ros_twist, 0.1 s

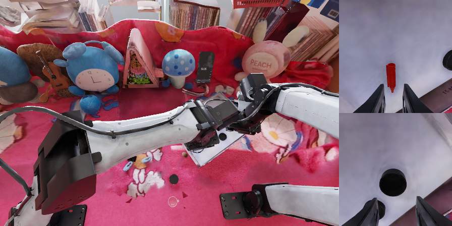R 246 -308 36, 8 -1 -100, -26 -97 -1, 44. L 201 -173 33, 10 -26 -96, 10 -96 27, 23. Camera 35 -26 547, 50 -7 -86, -7 -100 4

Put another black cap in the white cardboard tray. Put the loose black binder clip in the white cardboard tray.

right_twist: {linear: {x: -0.119, y: 0.111, z: 0.151}, angular: {x: -0.07, y: 0.05, z: 0.35}}
right_gripper: {position: 0.045}
left_twist: {linear: {x: -0.020, y: 0.086, z: 0.183}, angular: {x: 0.21, y: 0.08, z: -0.07}}
left_gripper: {position: 0.024}
